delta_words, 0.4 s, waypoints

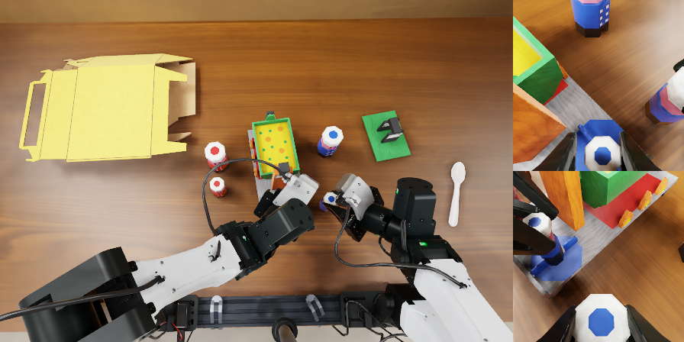R 169 725 167, -62 61 49, 62 0 79, 31. L 86 718 172, 43 66 61, 81 1 -58, 29. Camera 791, 0 95 31, 100 0 0

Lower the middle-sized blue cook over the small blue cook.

R down 1 away 1 tipaway 0 close 10 L right 10 up 70 near 10 cw 1 tipright 1 open 22
